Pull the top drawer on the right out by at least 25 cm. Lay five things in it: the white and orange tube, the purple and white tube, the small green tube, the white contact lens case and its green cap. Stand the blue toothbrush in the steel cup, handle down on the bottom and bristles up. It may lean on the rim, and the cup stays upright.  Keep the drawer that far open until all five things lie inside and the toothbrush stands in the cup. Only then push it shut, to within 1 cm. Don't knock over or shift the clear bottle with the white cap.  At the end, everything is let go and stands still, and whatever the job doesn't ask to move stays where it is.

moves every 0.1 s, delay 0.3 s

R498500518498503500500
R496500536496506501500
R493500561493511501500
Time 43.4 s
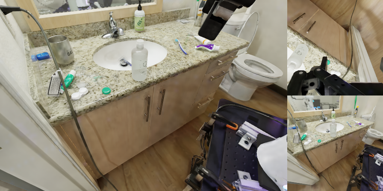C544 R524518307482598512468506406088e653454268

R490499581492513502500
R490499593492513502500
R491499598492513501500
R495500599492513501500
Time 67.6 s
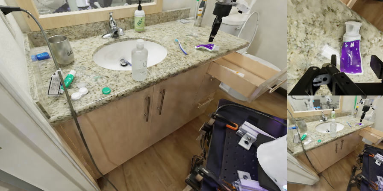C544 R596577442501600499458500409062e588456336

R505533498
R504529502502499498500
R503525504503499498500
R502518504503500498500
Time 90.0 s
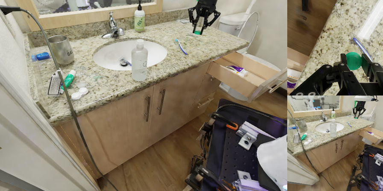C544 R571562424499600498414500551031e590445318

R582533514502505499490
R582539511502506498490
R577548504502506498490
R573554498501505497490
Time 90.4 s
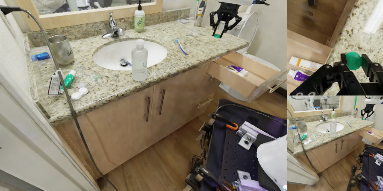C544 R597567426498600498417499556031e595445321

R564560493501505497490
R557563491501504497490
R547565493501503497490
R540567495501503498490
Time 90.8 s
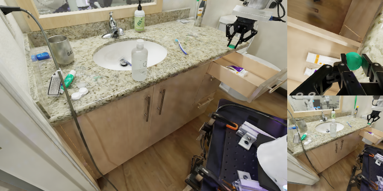C544 R620580423497600499421498562031e597449328

R530567501501503498490
R523568505501502498490
R514564510
R507561515
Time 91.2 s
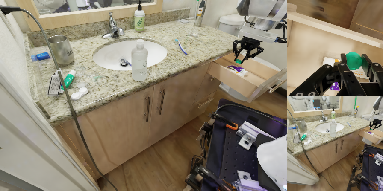C544 R634597417497600499424499565031e598455337

R503550519501500498490
R501540520
R502529520
R503522519
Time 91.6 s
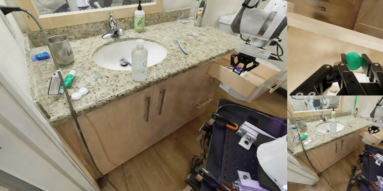C544 R637614415498600499426499567031e599463347

R504515517
R505511515
R505509514
R505508513
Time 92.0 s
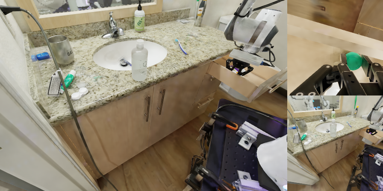C544 R635622416499600498426500567031e599469351

R505508513
R504508510
R503507507
R501504504
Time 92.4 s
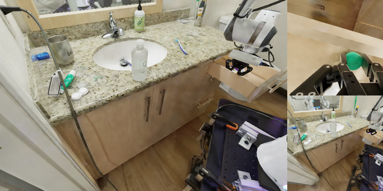C544 R636622418499600499426500567031e599470352

R500501502
hold
R499497499
R499497499
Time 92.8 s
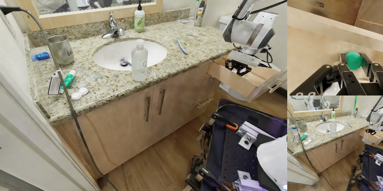C544 R637625420499600500426500567031e600472354

R499498498
R499498498
R499498498
R499498498
R499498498
R499498498
R499497498500501500514
R499497498500501500513
R499497498500501500513
R500497498500500500507
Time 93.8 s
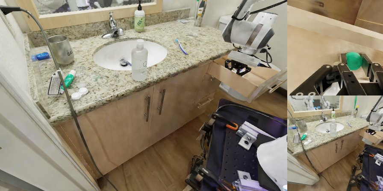C544 R637625420499600500425500567031e599473354

R502480496
R505463495
R500439493
R492422490
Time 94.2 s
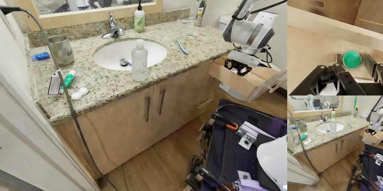C544 R637624420499600500426499567044e599471353

R473414488497499502500
R457414487496499503500
R442422487495499503500
R435430488495499502500
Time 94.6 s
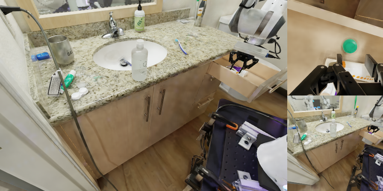C544 R638609421501600502425499566044e598463346

R430439489495499502500
R430445491495500501500
R430450491495500500500
R431452491495500499500
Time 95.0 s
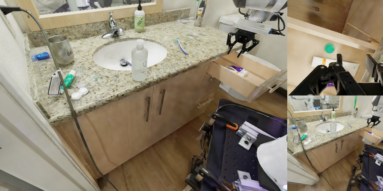C544 R620585421497600501423497564044e596450329

R430454490495499499500
R429455489495499498500
R429458487496500498500
R429460484496500497500
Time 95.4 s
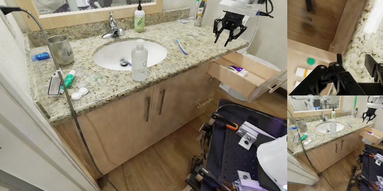C544 R596571419493600498422496562044e597444318

R429463480496500497500
R430464478496500497500
R431466475496500497500
R431468473497500496500
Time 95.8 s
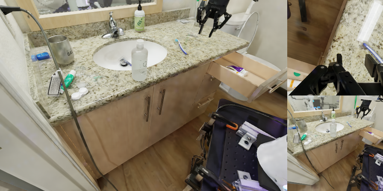C544 R570559414491599495420496560044e597441311

R432471470497500496500
R432473469497500495500
R432476467497500495500
R432477466497501495500
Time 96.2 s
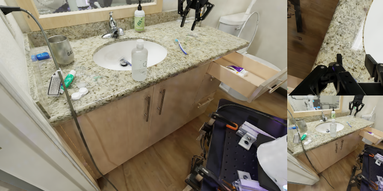C544 R546550405489599492419495558044e596440307

R431480465497501496500
R430482465497501496500
R428487464497501497500
R426492464497501497500
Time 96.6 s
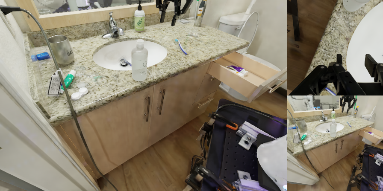C544 R522543393489599490417496556044e594440304

R424499464496502496500
R423504464496502496500
R423513463496501496500
R424520461496501496500
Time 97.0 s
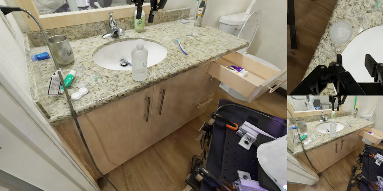C544 R500537379488599489416495554044e589440303

R428532461497501496500
R430541461497501497500
R433553466498502497500
R436562470498502498500
